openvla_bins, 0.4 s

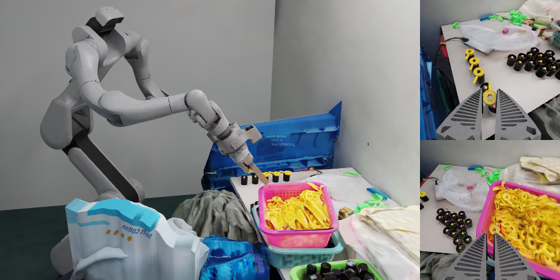R 198 147 1683, 60 70 39, 26 30 -92, 14. L 169 125 2077, 65 75 9, -27 33 -90, 29. Camera 907, 0 -94 -34

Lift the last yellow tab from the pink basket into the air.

128 131 122 131 135 133 32 126 130 127 128 128 129 48
